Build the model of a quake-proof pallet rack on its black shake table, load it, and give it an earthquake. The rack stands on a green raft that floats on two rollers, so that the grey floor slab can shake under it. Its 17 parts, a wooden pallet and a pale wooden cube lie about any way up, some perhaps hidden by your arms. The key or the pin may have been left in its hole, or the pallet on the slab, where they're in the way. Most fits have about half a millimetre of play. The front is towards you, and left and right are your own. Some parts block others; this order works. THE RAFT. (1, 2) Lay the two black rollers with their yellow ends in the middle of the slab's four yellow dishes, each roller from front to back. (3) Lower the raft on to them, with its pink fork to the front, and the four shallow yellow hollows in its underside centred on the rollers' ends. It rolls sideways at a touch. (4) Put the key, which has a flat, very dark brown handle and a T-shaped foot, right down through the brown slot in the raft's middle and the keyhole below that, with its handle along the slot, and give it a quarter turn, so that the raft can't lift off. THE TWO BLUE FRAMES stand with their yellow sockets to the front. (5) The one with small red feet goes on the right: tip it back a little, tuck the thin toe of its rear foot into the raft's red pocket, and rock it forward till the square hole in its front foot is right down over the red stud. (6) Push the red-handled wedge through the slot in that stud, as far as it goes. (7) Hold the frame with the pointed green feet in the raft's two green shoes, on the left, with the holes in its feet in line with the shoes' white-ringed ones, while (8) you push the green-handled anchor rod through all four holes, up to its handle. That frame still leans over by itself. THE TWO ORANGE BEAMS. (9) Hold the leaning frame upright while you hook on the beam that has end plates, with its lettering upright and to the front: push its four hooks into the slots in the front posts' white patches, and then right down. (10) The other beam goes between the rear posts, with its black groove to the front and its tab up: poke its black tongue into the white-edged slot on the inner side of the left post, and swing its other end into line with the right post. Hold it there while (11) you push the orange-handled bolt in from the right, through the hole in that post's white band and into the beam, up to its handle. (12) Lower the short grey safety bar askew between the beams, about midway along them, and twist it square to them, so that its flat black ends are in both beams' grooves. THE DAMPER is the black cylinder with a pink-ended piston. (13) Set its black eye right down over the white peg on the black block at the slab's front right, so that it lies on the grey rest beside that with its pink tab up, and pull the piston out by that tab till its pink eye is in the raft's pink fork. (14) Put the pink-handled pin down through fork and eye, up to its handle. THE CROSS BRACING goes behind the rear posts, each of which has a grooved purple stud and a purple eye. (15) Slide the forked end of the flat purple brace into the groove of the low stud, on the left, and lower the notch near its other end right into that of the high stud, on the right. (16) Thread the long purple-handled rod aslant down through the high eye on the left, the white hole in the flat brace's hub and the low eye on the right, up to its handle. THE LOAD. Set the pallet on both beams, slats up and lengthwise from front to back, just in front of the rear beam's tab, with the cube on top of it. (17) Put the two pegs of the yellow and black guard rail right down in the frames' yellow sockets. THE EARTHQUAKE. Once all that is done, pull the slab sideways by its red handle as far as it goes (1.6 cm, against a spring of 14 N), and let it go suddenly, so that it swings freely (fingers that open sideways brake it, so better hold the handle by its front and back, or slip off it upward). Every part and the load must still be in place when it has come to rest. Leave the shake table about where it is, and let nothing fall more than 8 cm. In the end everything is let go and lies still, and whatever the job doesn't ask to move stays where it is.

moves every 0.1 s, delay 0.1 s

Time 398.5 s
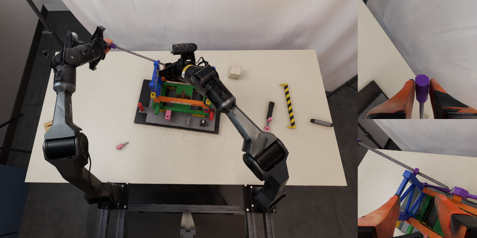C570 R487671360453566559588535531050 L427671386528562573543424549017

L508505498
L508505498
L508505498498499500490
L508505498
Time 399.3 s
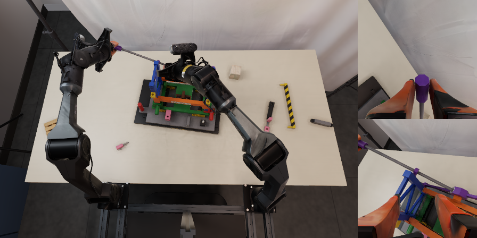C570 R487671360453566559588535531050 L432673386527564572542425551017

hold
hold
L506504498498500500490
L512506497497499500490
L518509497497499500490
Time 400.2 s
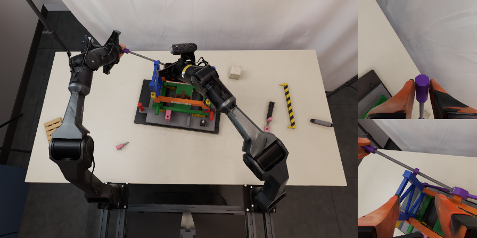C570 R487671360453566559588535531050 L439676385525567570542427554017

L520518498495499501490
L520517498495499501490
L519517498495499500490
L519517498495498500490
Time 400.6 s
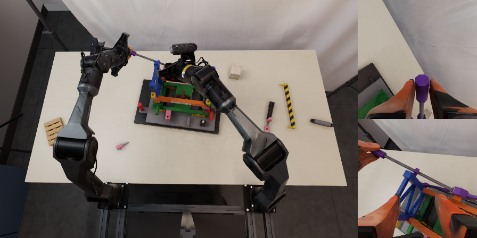C570 R487671360453566559588535531050 L446679384524570568542430558017

L519516498495498500490
L520514498495498500490
L520513498495498500490
L519513497495498501490
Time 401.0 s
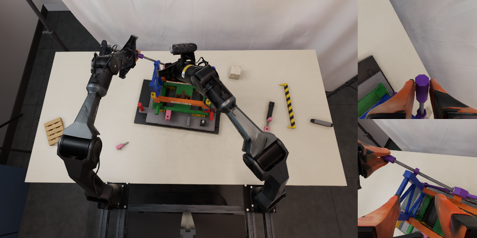C570 R487671360453566559588535531050 L453682383523572566541432560017

L517513497495498501490
L513512497495499501490
L510511498496499500490
L507510499496499500490
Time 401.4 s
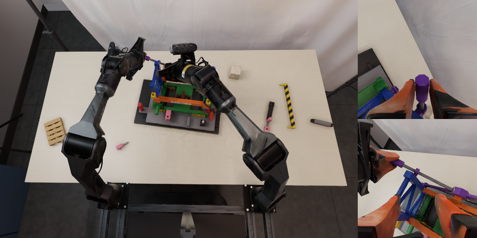C570 R487671360453566559588535531050 L458685382521574564540434563017

L507509499496499500490
L508509498496499501490
L508509498496499501490
L508507498498499500490
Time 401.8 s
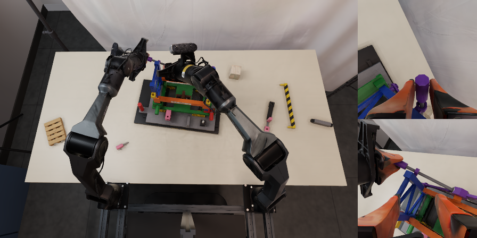C570 R487671360453566559588535531050 L461686381520575563540435564017

L507505498
L504504499
L502504499
L502504499
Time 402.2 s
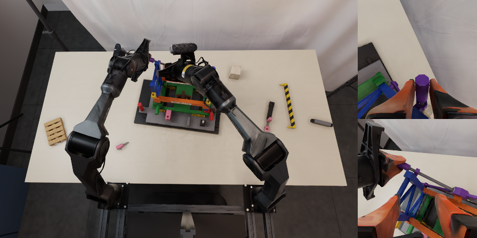C570 R487671360453566559588535531050 L462686381520575563540435565017

L502504500
L502504500
L501503500
L501503500
hold
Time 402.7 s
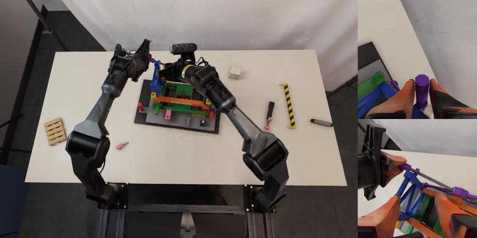C570 R487671360453566559588535531050 L463687381520575563540435565017

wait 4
L502501499
L504502499
L506502500
L507501500501500500490
L507502499
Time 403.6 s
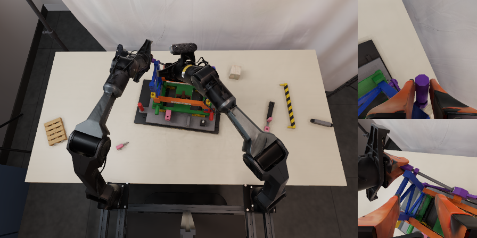C570 R487671360453566559588535531050 L464688381520576562539436566017

L507503498500499501490
L505502498
L503501499
hold
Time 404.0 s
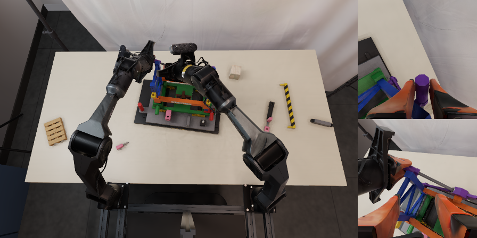C570 R487671360453566559588535531050 L466688380519576562539436566017

hold
hold
L500501499500500500514
L499501499500500500514
L499501500500500500511
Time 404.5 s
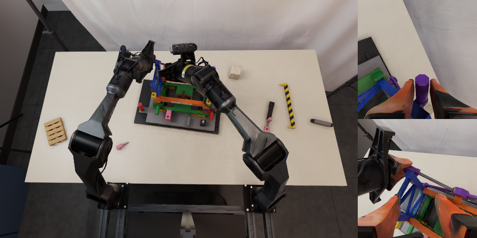C570 R487671360453566559588535531050 L466688380519576562539436566023

hold
hold
hold
hold
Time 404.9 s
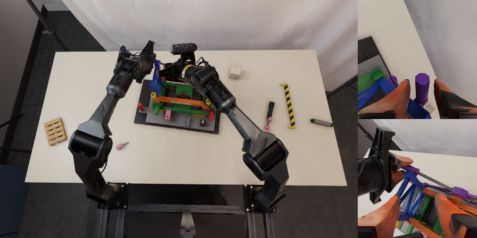C570 R487671360453566559588535531050 L466689380519576562538436566029

hold
hold
hold
hold
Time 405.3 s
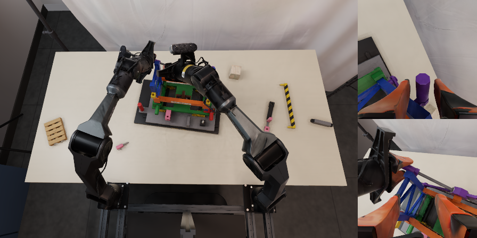C570 R487671360453566559588535531050 L466689380519576562539436566029

R512498503501500497494 L497493491499500500500
R523497506502500494494 L495488482498501501500
R541496510503499489500 L492473472498502498500
R555495513504499485500 L490461466497503495500
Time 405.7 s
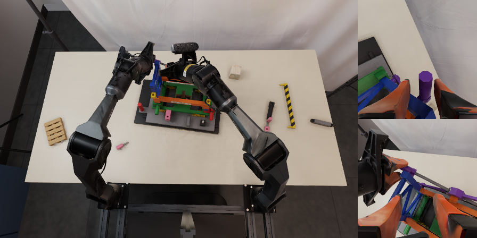C570 R490671361455567559589532531045 L465687378519577561540437566029

R568497514504499481500 L494451459498508491514
R575500513503499478500 L496447455498511488514
R579507511501498476500 L503446452500516487507
R579512508500498475500 L508448451501519486500
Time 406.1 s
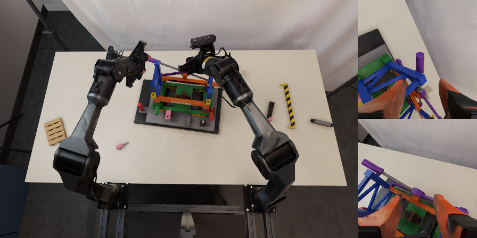C570 R510670366468572562594513533045 L463672366531575559540434563042

R578518505497497475500 L514450450503522486500
R577521503495496475500 L517452450506524486500
R576529500492496475500 L522454450509526486500
R575535499490495475500 L524455450511527485500
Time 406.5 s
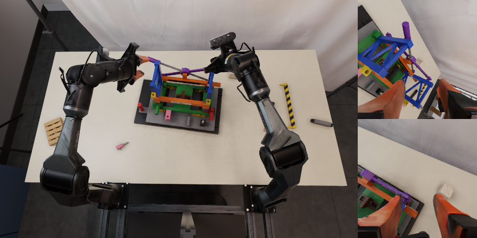C570 R535676369486580559593489536045 L467655351555565552542424550043

R573537495488495476500 L528457453514527484500
R572538493487494477500 L531460457516526482500
R572541490485494478500 L532465467517522481500
R571542488484494479500 L532469477517518480500
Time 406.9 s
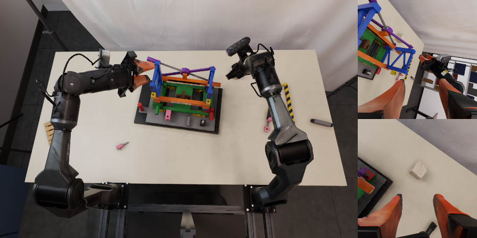C570 R558686369505587549585471543045 L475642337578546542538411526043

R570543485483493481500 L527476489514512482500
R569542482482492482500 L522480499512506483500
R568541480482491483500 L516484503509503487500
R567540480482490483500 L511488505507501491500
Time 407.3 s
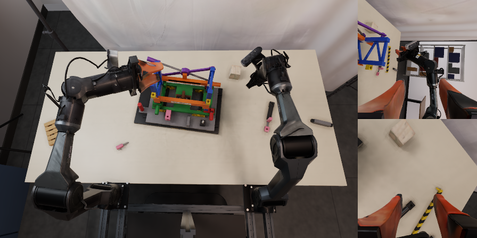C570 R580698365520591535575463555045 L482636334589525538523403508043

R566540477481490485500 L506492503504500494500
R565540475481489486500 L504497501501501497500
R564539472480489487500 L504499500
R563538470480488488500 L504499499
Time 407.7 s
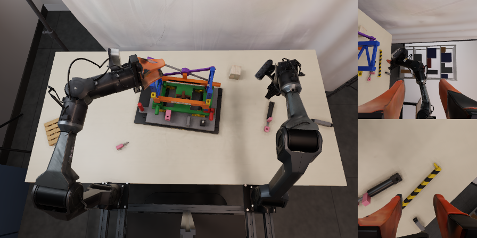C570 R601711358532593519562464570045 L484634336590518539519402503043

R563536467479487490500 L504499499
R562536465478487491500 L504498498
R561534464478486493500 L503498498
R559534463479486494500 L502497498
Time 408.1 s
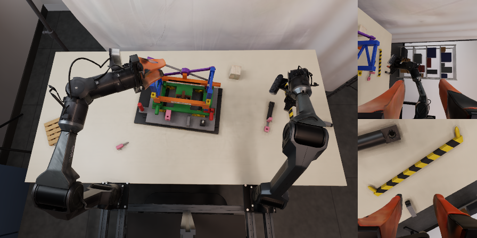C570 R621722349541591503548476584045 L484634336590518539518402504043

R553530465481487496500 L501498498
R549527466482488496500 L501498499
R540523471485489498500
R534520475487491498500
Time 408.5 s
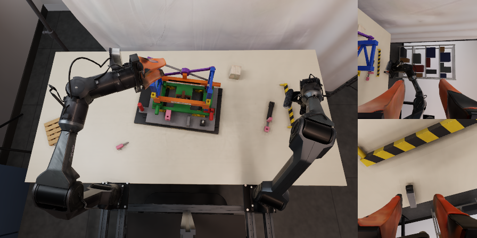C570 R638731339545589491536491593045 L484633336591517539517402503043

R524514482491494499500
R517510488494496499500
R509506493496498499500
R505503495
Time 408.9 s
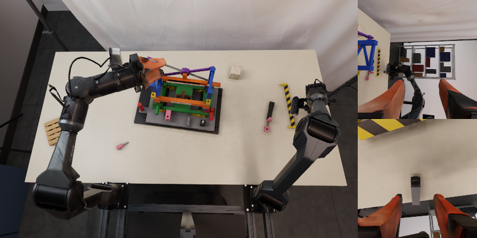C570 R646734334548587486530499595045 L484633336591517539517402503043

R503502497
R502501497
R502502497
R502501498
R501501498
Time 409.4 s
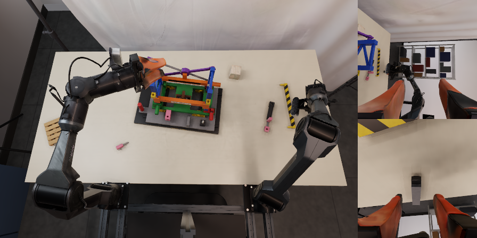C570 R647735334548587486529500596045 L484633336591517539517402504043

R501501498
R501501498
hold
hold
hold
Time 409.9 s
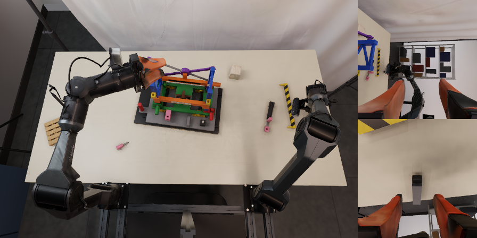C570 R647735333548586485529500596045 L484633336591517539517402504043

hold
R503507498
R507514497
R511520496
R512523495
R511520495
R509517497
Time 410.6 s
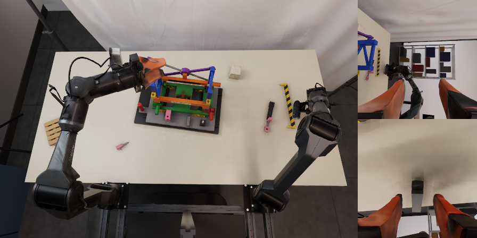C570 R650740332548586485528501596045 L484633336591517539517402504043

R505510498
R502505499
R500501500
hold
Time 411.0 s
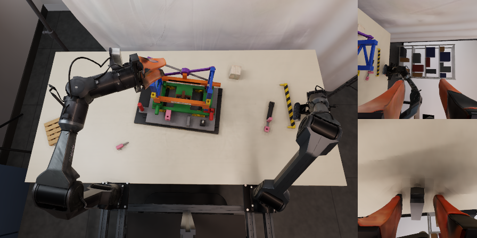C570 R652744332548586486527501596045 L484633336591517539517402504043

R499500499500501500460
R499500500500501500460
R499500500500500500471
R499500500500500500486
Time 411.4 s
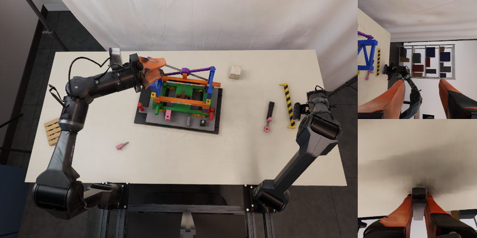C570 R652744332548586486528500596016 L484633336591517539517402504043

R499500500500500500486
R499500500500500500486
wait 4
R500488500 L507500503
R500475501501501501490 L513499507501499500500
R496464503502500500490 L520501511
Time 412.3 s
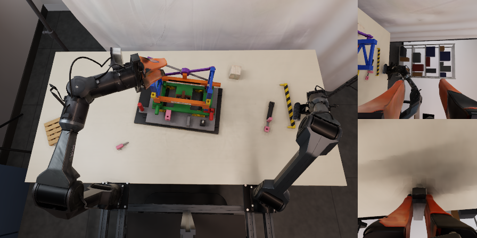C570 R652744332548587486528500596016 L486633335591517537517402503043

R493455507503499499490 L522504514
R483451514507495496490 L519506513
R474450519511492494490 L515506511499498500500
R461450523515490494490 L508503508
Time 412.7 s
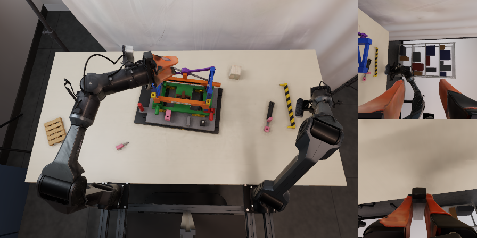C570 R649732333550586490526496596016 L493635338591517537517402503043

R455450525518489494490 L503501505
R451451527521487495490 L500500504
R448451527522487495490 L499499503
R445454525523486497490 L498500503
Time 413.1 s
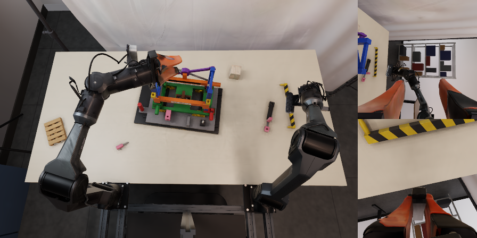C570 R636719339554584508515481597016 L495635339591517537517402504043

R444455524524486498490 L498500503
R442457522524485500490 L499500503
R440457521524484502490 L499500502
R438458519524484504490
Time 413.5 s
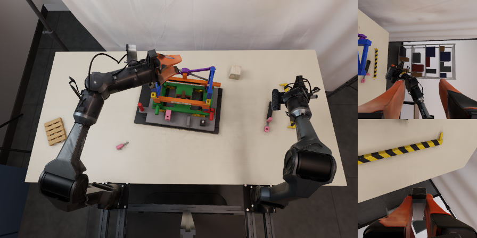C570 R614705346551576539497456590016 L495635340591517538517402504043

R437458518524483506490
R435459516524482508490
R434459515523482509490
R433458513522481510490
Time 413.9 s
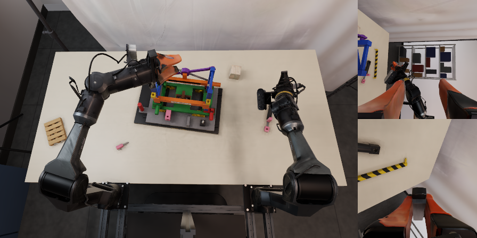C570 R594694351537566565485435575016 L495635340591517538517402504043

R432457511521481511490
R431456507521480513490
R431456505520480514490
R431454502519479515490
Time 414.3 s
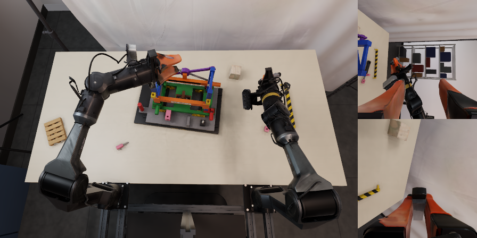C570 R572684354514554583480419555016 L495635340591517538517402504043

R431452500518478515490
R431449496518477516490
R431445494518477516490
R432443490517477517490
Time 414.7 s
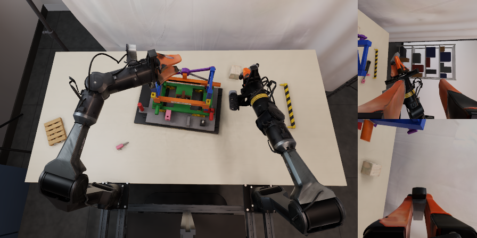C570 R551672354485539591482408536016 L495635340591517538517402504043

R434442487516477517490
R435443483515476518490
R436445481514475518490
R439445476513475517490
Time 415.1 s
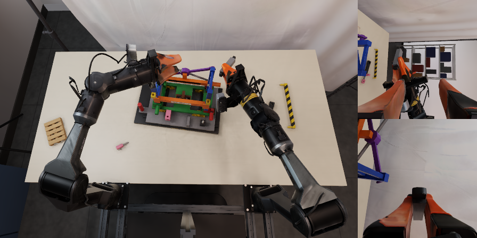C570 R530660350457522588492402520016 L495635340591517538517402504043

R442446473512475517490
R449451472510476516490
R454455472509477514490
R463461475507481512490
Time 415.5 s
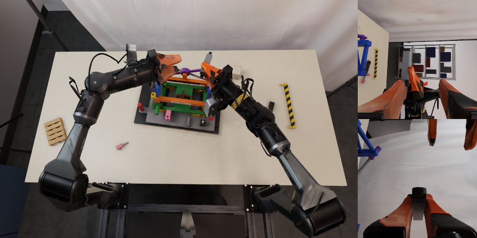C570 R514647343435505576503400509016 L495635340591517538517402504043

R470466477506484510490
R480475483504488508490
R487483488503491506490
R493488494502495504490
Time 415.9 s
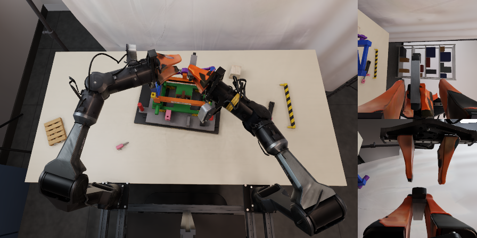C570 R503639335422494562512401505016 L495635340591517538517402504043

R496489497502497503490
R498490499502498503490
R498490499502499503490
R499490500
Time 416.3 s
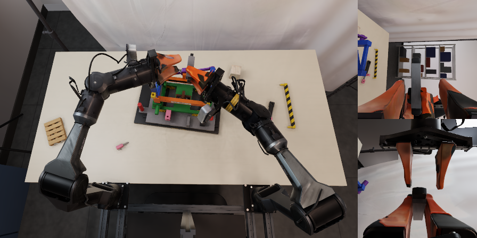C570 R502639334420493560513401505016 L495635340591517538517402504043

R499490500
R499491500
R499493500
R500496500
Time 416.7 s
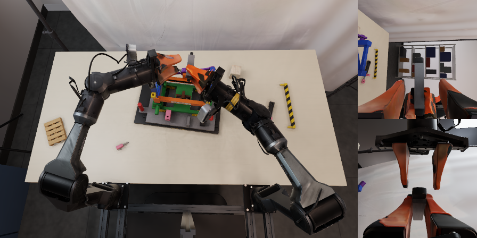C570 R502637334420491559515401504016 L495635340591517538517402504043

hold
hold
hold
L507501503
L514502505501500500500
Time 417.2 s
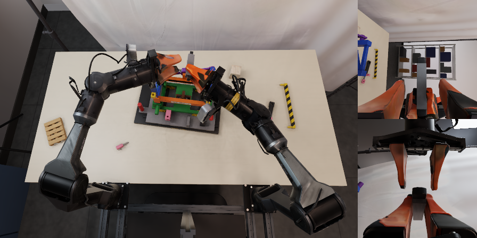C570 R502636334420490559515401504016 L495635340591517538517402504043

L521503507
L523503508
L520502508
L517502507
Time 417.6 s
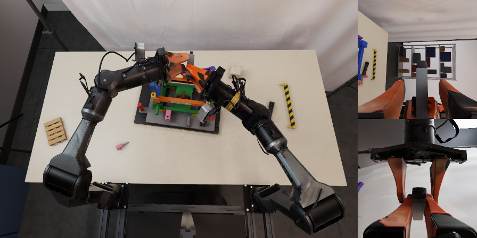C570 R502636334420490559515401504016 L501636342591517538517402503043

L510501504
L505500502
L502499500
hold
